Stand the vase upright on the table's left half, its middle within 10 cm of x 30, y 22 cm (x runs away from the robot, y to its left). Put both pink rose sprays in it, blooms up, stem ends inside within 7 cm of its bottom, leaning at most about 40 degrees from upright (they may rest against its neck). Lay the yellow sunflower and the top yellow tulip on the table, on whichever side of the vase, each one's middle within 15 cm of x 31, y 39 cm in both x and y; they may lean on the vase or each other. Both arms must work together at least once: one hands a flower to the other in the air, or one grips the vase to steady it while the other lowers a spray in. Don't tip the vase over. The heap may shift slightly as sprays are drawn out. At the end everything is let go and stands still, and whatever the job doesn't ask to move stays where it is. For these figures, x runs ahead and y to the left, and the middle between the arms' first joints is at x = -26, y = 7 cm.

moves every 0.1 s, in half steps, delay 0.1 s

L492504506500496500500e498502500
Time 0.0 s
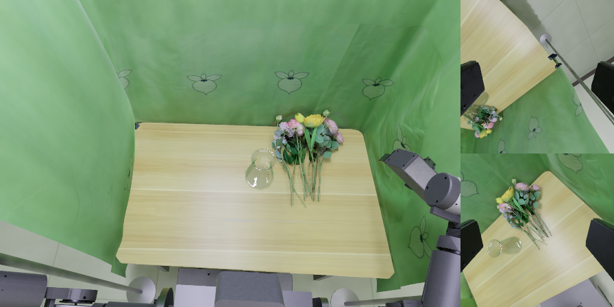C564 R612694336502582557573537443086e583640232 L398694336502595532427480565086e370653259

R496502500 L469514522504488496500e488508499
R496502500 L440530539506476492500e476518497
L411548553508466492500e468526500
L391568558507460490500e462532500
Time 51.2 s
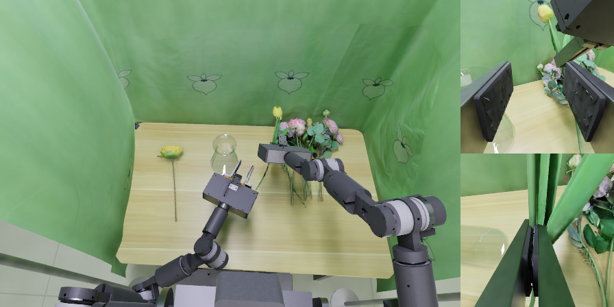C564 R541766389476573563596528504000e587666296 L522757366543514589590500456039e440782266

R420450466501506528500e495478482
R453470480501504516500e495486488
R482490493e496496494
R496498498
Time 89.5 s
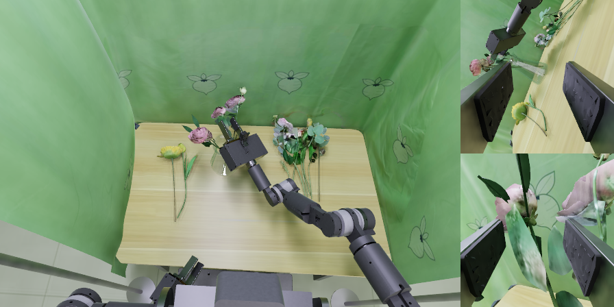C564 R503751405449479584571545554049e577719307 L482780291552507585534590472039e377766212

R513502477
R509500486
R511498485e521496511
R513498479e527494513
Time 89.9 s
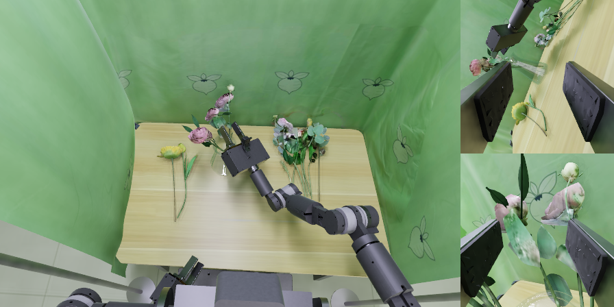C564 R505751400449479583571545555051e579716308 L482780291552507585534590472039e377766212

R515498479
R513498479
R507498490
R506498492
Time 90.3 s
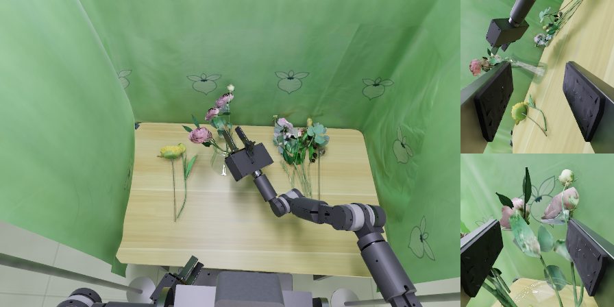C564 R507751396449479583571545554051e583714310 L482780291552507585534590472039e377766212

R507496486e522500509
R509496486e526502509
R509498490
R507496490
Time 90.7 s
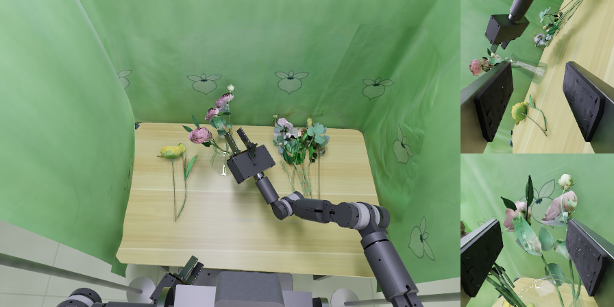C564 R509750394449479584571545554051e586713311 L482780291552507585534590472039e377766212

R507496490
R506496492
R504498494e516506505
R504498494e520508505
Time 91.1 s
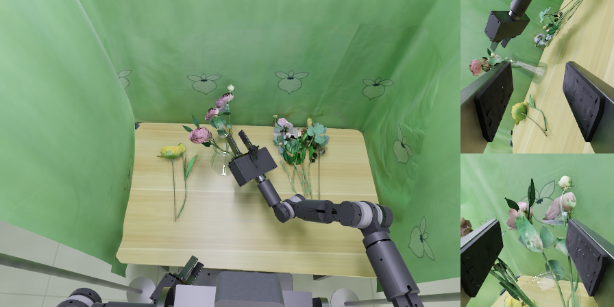C564 R510749391449479584571545554051e588712312 L482780291552507585534590472039e377766212

R506498494
R504496496
R504498496
R504498494
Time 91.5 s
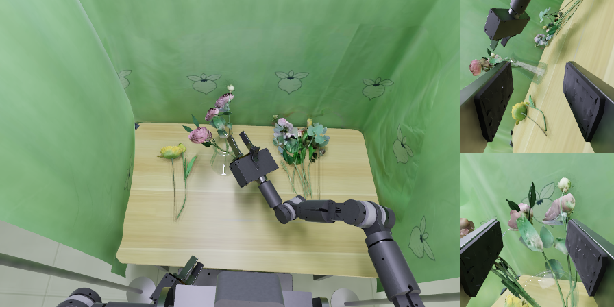C564 R511749390449479584571545554051e590713313 L482780291552507585534590472039e377766212

R504496496
R502496496e514508503
R502498496e516510503
R504500498
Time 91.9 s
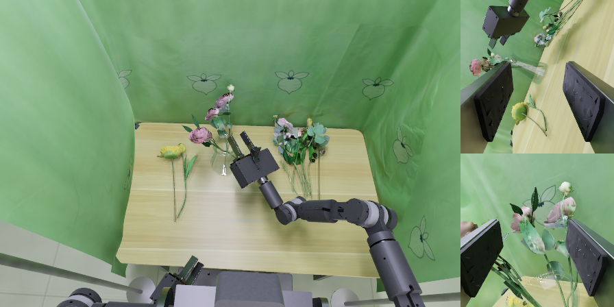C564 R512748389449478584571544555051e592712313 L482780291552507585534590472039e377766212

R502498496
R502498496
R502498498
R502498496
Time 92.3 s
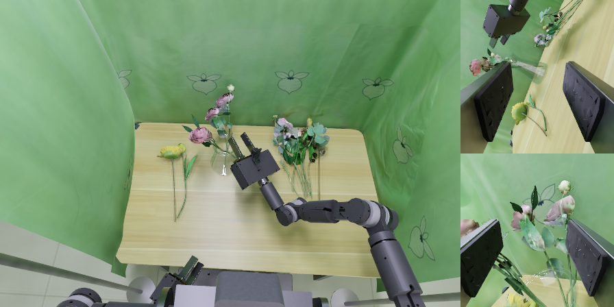C564 R512748388449479584571545554051e593713313 L482780291552507585534590472039e377766212

R504498496
R504498498e514508503
R502498496e514510503
hold
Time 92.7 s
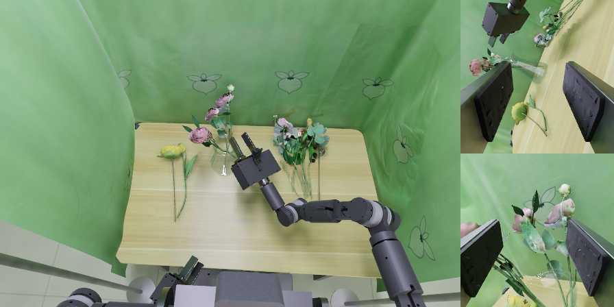C564 R513747388449478584571544554051e595713314 L482780291552507585534590472039e377766212

hold
hold
hold
hold
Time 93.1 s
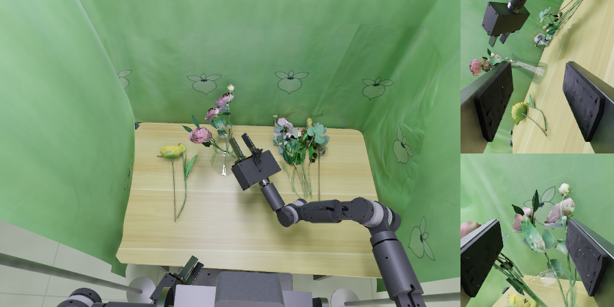C564 R513748388449479584571545554051e595713314 L482780291552507585534590472039e377766212

hold
hold
hold
hold
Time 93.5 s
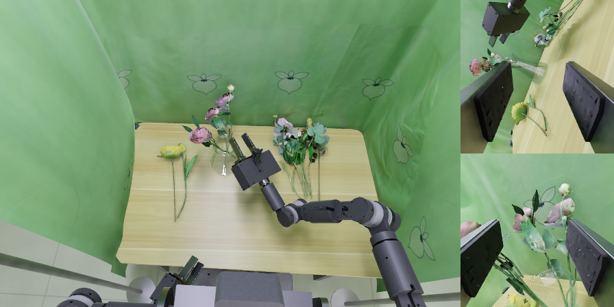C564 R513748387449479584571544554051e595713314 L482780291552507585534590472039e377766212

hold
hold
hold
hold
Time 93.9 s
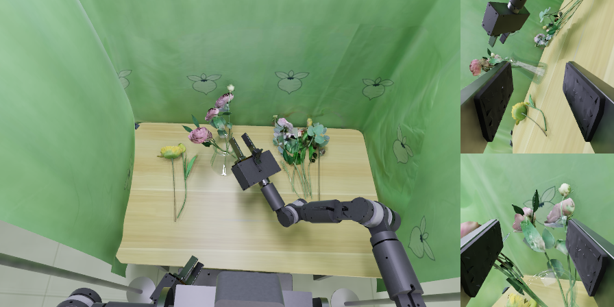C564 R513748387449479584571544554051e595713314 L482780291552507585534590472039e377766212

done
